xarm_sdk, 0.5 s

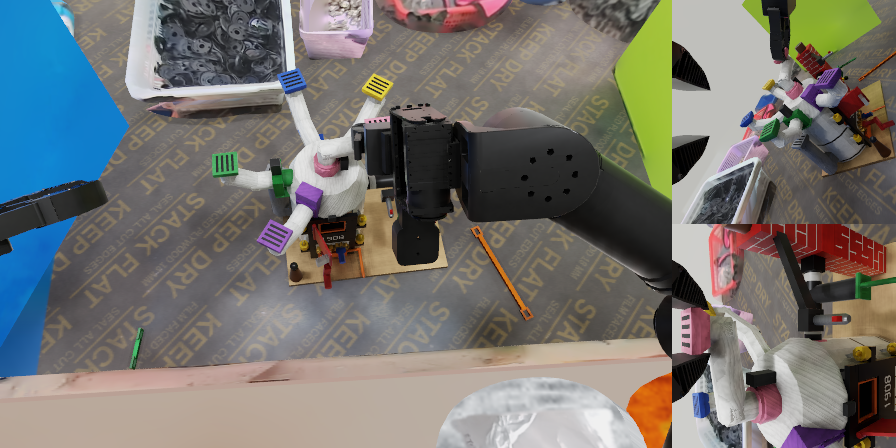R 558 -59 294, 70 10 -71, -14 99 1, 36. L 418 279 373, 61 -66 -44, 34 72 -61, 38. Camera 146 3 873, 42 0 -91, 0 -100 0
right.set_servo_cartesian([558.4, -59.4, 294.0, 179.2, 44.7, -172.8])
right.set_gripper_position(322)
left.set_servo_cartesian([418.2, 279.4, 372.8, -125.9, 41.1, -162.9])
left.set_gripper_position(343)

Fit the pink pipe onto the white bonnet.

right.set_servo_cartesian([554.0, -60.0, 294.5, 179.8, 44.8, -175.8])
right.set_gripper_position(0)
left.set_servo_cartesian([418.2, 279.1, 373.0, -125.8, 41.1, -162.9])
left.set_gripper_position(349)
